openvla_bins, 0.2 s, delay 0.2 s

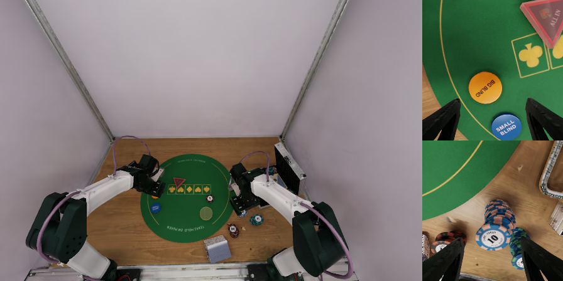R 139 301 742, 0 71 71, 90 -30 31, 57. L -270 241 816, 6 49 87, 96 21 -18, 66. Camera 817, 1 -69 -72

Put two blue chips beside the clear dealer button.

128 128 127 128 128 128 166 128 128 128 128 128 128 192
